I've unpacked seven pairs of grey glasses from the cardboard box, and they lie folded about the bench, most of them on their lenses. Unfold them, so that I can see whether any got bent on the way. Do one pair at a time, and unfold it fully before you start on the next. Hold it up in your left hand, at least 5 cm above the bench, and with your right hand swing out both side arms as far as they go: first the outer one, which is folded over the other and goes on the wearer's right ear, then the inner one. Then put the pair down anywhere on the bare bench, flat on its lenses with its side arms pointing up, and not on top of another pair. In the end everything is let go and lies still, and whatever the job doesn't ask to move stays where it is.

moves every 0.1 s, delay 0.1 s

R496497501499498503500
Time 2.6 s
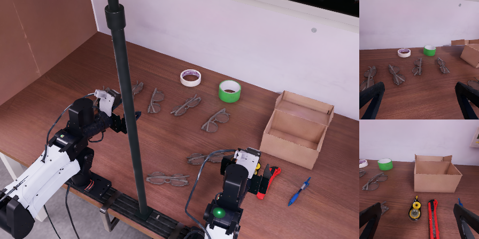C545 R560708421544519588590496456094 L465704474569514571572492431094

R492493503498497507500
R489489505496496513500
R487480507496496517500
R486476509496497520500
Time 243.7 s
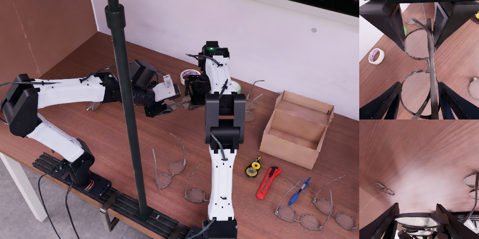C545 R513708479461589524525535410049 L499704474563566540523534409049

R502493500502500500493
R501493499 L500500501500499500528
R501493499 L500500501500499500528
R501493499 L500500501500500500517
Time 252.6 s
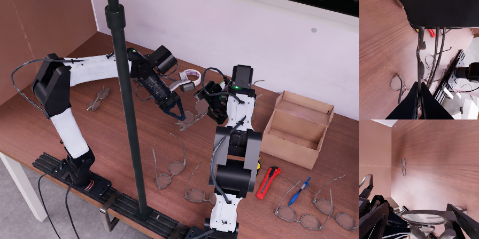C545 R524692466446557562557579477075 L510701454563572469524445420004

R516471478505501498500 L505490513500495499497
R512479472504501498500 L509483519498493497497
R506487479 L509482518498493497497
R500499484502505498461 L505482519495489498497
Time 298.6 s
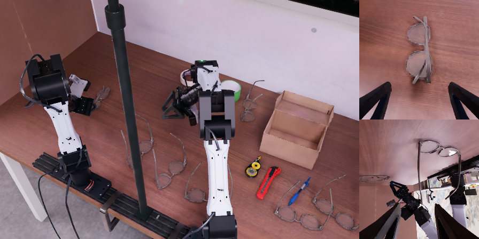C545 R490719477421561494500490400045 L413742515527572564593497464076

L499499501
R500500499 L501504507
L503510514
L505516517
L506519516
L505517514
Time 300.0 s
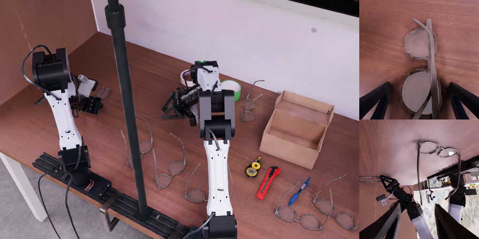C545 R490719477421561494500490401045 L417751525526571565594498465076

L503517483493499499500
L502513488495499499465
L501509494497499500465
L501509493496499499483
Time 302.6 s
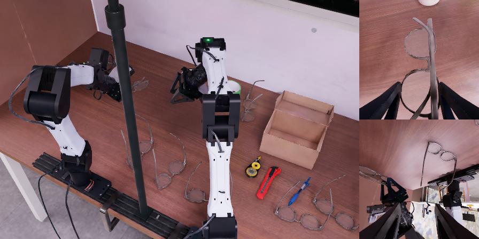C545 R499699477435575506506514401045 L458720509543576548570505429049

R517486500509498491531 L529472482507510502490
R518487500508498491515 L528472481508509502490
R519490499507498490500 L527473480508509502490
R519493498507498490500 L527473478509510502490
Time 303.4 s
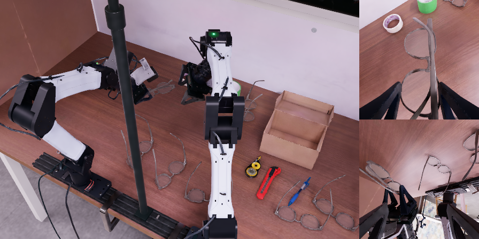C545 R508693475447583514514525404076 L480708493554572544547518414049

R521499500507497488500 L519497467507510502490
R521498499508497487500 L517501467507509502490
R520498499507497488500 L514503470507508502490
R517499498506498490500 L508505479505505502490
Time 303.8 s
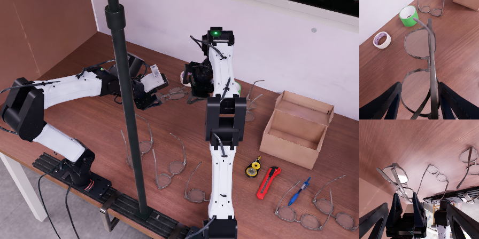C545 R512692475454587519519531407076 L490705482561568541533525409049

R511507501504497491500 L504506483504503502490
R507514502502497493500 L503506485503503501490
R504517503500497494500 L503506486503503501490
R501516502499497495500 L502505488503502501490
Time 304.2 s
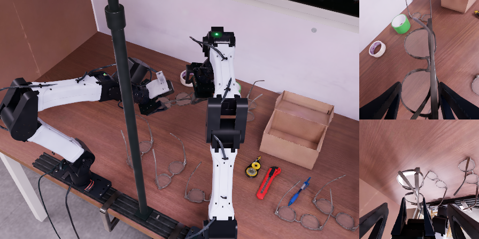C545 R514693475458588522523533409076 L494705477563567540528529409049

R501513502500498495500 L500506490502501501490
R501511501500498496500 L497507494
R500510501500499496500 L495506497
R498507503501499497500 L494507498
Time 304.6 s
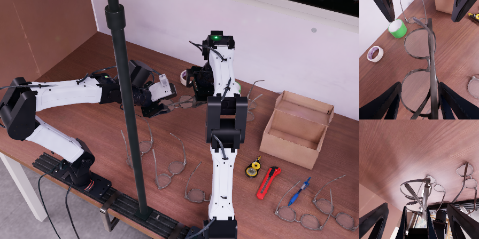C545 R515698476460589521524532409076 L496704475564566540525531408049

R497507504 L494507498
R497507503 L494507498
R497507502 L494507498
R497507501 L493507498
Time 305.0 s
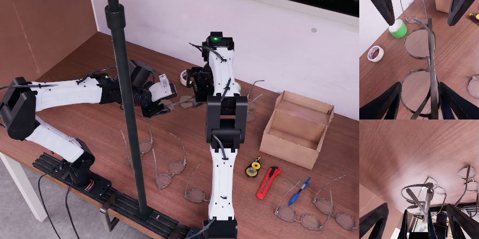C545 R515699477461589522525534409076 L496704474564566540526531408049

R497506501 L493507498
R497505500 L493507498
R497504500 L494507498
R497504500 L493507498
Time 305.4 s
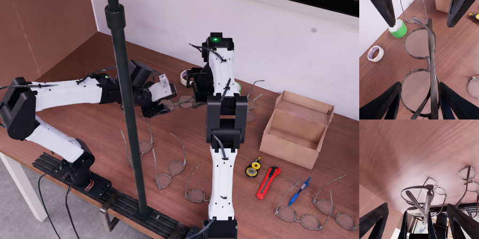C545 R515699477461589522525533409076 L496705474564566540526531408049

R497503500 L495505498
R497503500 L496504499
R497503500 L496504499
R497503500 L496504499
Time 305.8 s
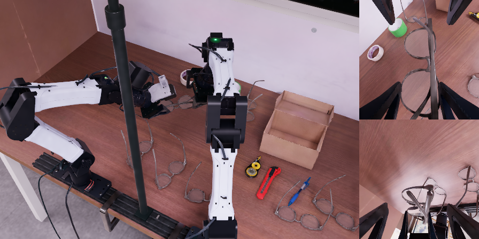C545 R515699477461589522525533409076 L496705474564566540526531409049

R497503501 L496504499
R499503501 L496504499
R500502501 L497504499
R501502501 L498503499
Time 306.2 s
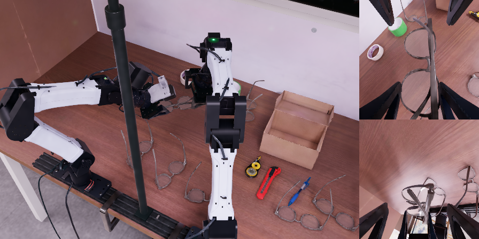C545 R514700477462590522526533409076 L495706474563566540526531409049

R500502501
R500502501
R500502501
R500502501
R500502501
R500502501
R500502501
R498506502500501501500
R496510503
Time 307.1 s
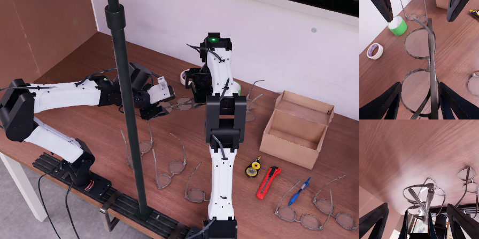C545 R514700478462590523526534410076 L495706474563566541526531409049

R494514501
R492514500
R492512500
R493511500
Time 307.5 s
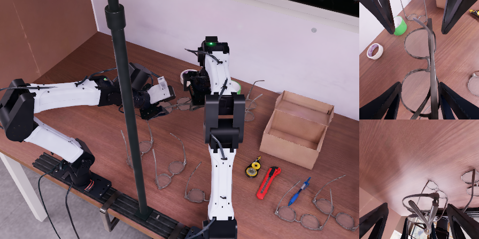C545 R512705479462590522526534410076 L495706474563566541526531409049

R495510499500501501500
R495509499
R496506497
R497501498
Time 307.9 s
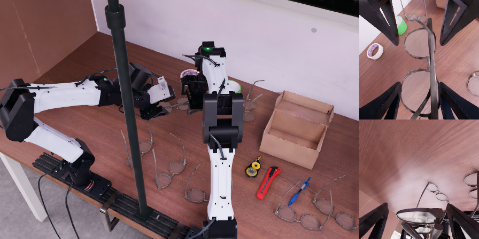C545 R511709479461590522526533409076 L495706474563566541526531409049

R498497497501500500465
R499494497501499500465
R499493498502499500483
R499493497501500500493
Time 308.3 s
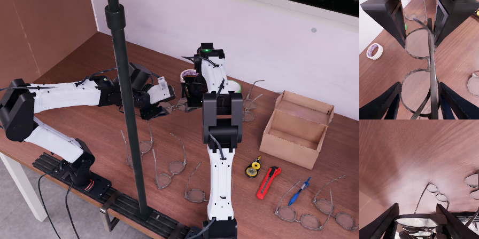C545 R510710479461590522526533409049 L495706474563566540526531409049

R499493497501500500493
R499493497501500500493
R499493497 L500500501500500500528
R499493497 L500500501500500500528
R500493497 L500500500500500500517
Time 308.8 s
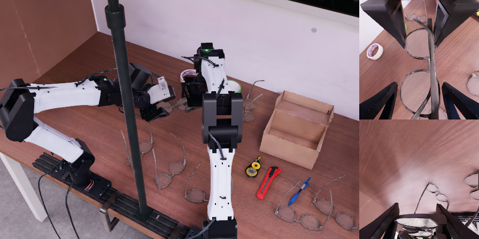C545 R510710479462590522526534410049 L495706474563566541526531409076

R500496498
R501500498 L499494499
R501503499499501501490 L497489499501501500500
R502503499 L493479496501501499500
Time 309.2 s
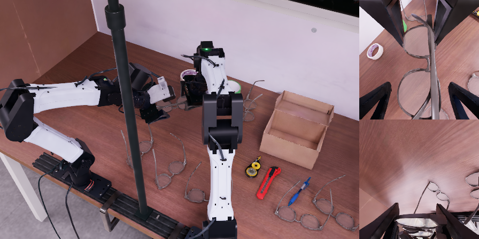C545 R510708479461589523526535410049 L494706473563567540526531408076

R504501500 L491469494501501497500
R510497501504499502490 L490463491498501495500
R516493502507498503490 L491463490495501495500
R525488501513496502490 L498474490487501496500
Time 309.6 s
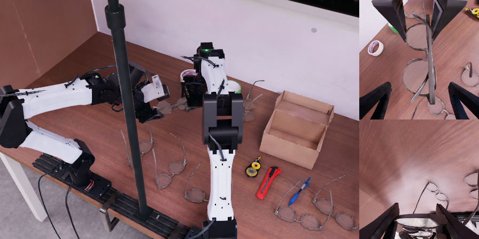C545 R511709478461589524527536411049 L488700469562569538526529408076

R533483500517494502490 L506484491482502497500
R535481496519492501490 L513487491478502496500
R533480493520491500490 L516488490476503496500
R528480489521490500490 L518482490475503495460
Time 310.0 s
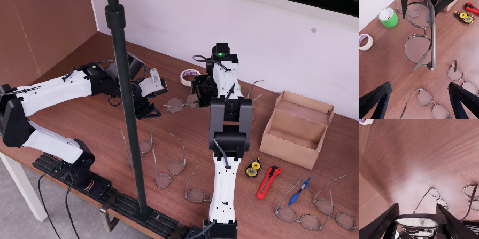C545 R521703478460583540530553421049 L489699467561576524526510404076

R525480486521489499490 L520477491475503494460
R517482484521488499490 L520475491475503494475
R510484483521487499490 L520475490474503494493
R500490483520485498490 L518476490474503494500
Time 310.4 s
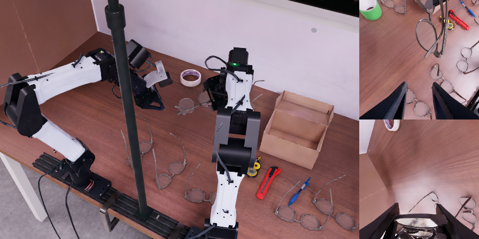C545 R528696474459573555538569438049 L493694464562579504525485404031

R494494483519483498490 L516477491474503494500
R488499484517482497490 L514479491474502495500
R485502485516482497490 L514481490474501495500
R487501489514485497490 L517486489479501494500
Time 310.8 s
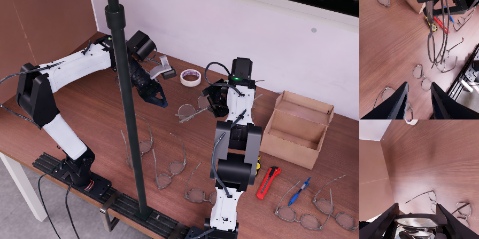C545 R525694469453563561549577459049 L496691461562577483525460412030

R489500491511488497490 L519489490484501494500
R492499494509490498490 L518491490488501495500
R494500496506493499490 L515491493492501496500
R495501499503494500490 L512493495494501496500
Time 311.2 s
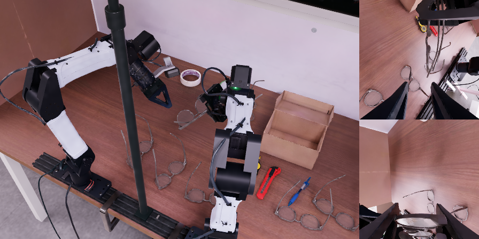C545 R523694466450559564555578471049 L499691459564573474525449417030

R497501500502496501490 L510496497496501497500
R497501501501496501490 L509500496496501498500
R497501500501497502490 L508504495496501499500
R497501501501497502490 L507507495495501500500
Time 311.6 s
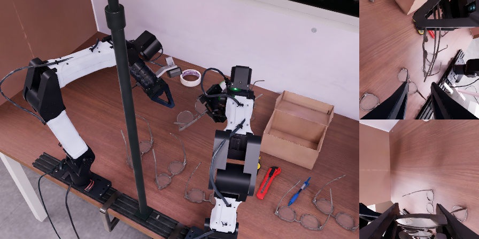C545 R523694466450559564556578472049 L501690459566571475524449417030

R497501501501497502490 L504509494495501501500
R497501501501497502490 L503507495495501501500
R497501501501497502490 L503506496496501501500
R497501501501497502490 L503504497496501501500
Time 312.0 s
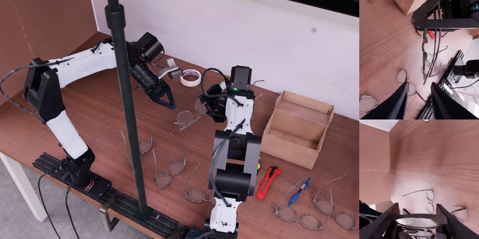C545 R523694466450559563556578472049 L502691458565571474524448418030

R497501501501497502490 L502504497496502501500
R498502500 L502504497496502501500
R500503500 L502504497497502501500
R501504501 L502503497497502500500
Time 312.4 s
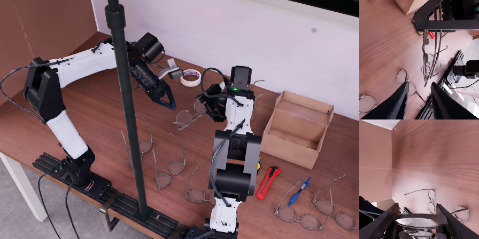C545 R522693466447557563555579475049 L502691458565571474524447418030

R501503501 L502503497497502500500
R502503501 L502503497497502500500
R502504501 L502503497497502500500
R502504501 L502503497497502500500
R502504501 L502503497497502500500
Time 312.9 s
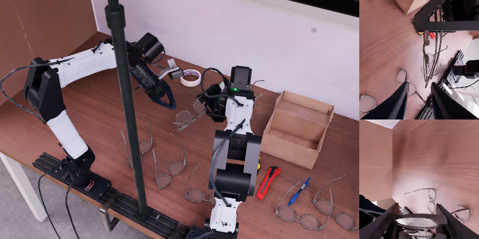C545 R522693466447557563555580475049 L502691458565571473524447419030

R503503502 L501502498
R502503502 L500500498
R502503501
R502503501
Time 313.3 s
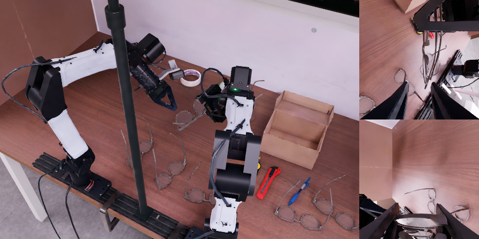C545 R522693466447557563555580475049 L502692457565570472524446420030

R502502501 L503503498501501502500
R501502501 L506507497502501503500
R501502501 L509509495502501504500
R502502501 L510510496502500504500
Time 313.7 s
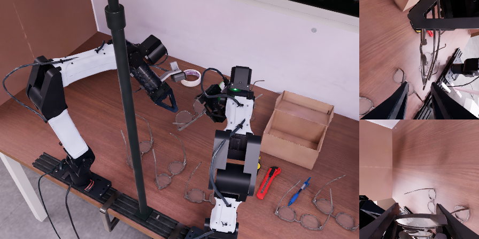C545 R522693466447557563555580475049 L504693455563571470522446419030

R502502501 L507508499501499504500
R502502501 L506509500501498504500
R501502501 L506508500501499503500
R501502501 L506507500501499503500
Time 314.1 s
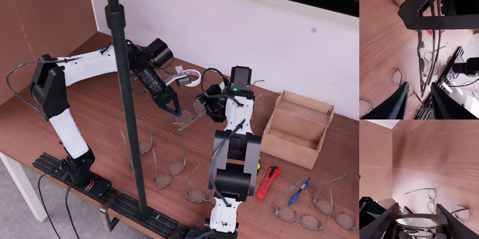C545 R522693466447557563555580475049 L507695454561573469522447418030

R501502501 L505507500501499503500
R501502501 L505507501502499503500
R501502501 L504506501502498502500
R501502501 L504505502501498502500
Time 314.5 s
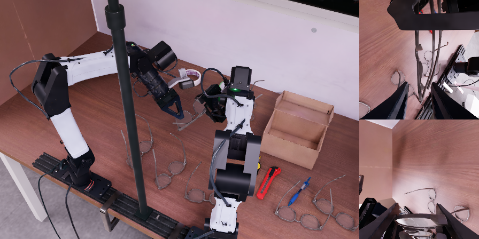C545 R522693466447557563555580475049 L508697453559574469522448417030

R501501501 L503506502501498502500
L502504501500499502470
L502502500499499501470
L501501500499499500492
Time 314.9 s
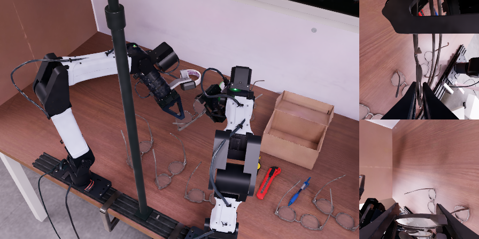C545 R522693466447557563556579476049 L509698453559575469524448418004

hold
R501501501
hold
hold
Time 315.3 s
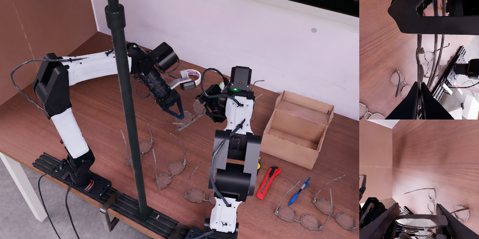C545 R522693466446557563556579476049 L509698453559575469524447419004

hold
hold
hold
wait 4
R500499501500501500528 L501499500
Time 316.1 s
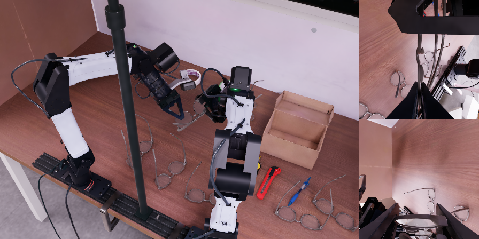C545 R522694466446557562556579476049 L509698453559575469525447419004

R500500501500501500528 L500499500501501500497
R500499501500501500517
R500497500 L499500503499496502497
R505488498504500498500 L499500503498495502497
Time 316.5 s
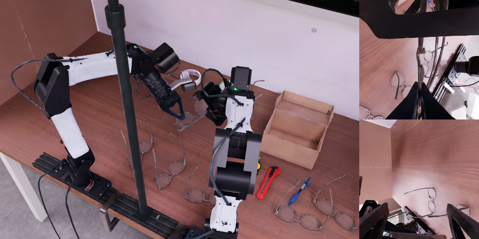C545 R522694466446557562554580473076 L509698452559574468519449416004

R509479496506501498500 L499500503498495502497
R513471492507500497500 L498501503498495503497
R514466487509499497500 L498501503498495503497
R514461478511499496500 L501495510497493501497
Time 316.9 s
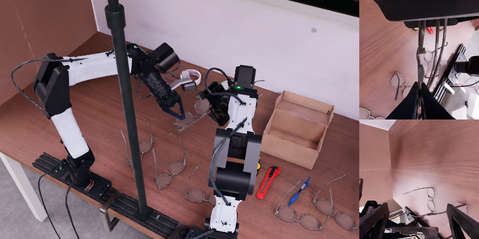C545 R526692464448559562553579470076 L509698452559574468518449416004

R513460471511499496500 L504489516497491500497
R505475471509501495461 L505488522495488500497
R497490475508503494461 L505486529493484501497
R489505480505504495481 L502491526489480502497
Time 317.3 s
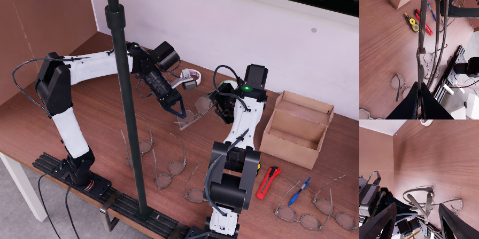C545 R529683456451555568554580474037 L511696455561572468520447418004

R488517484501506495500 L500496521486478503497
R485518494500505496500 L500498515486480503497
R487517499500504497500 L498502510486482504497
R489514501501503497500 L497504507488485505497
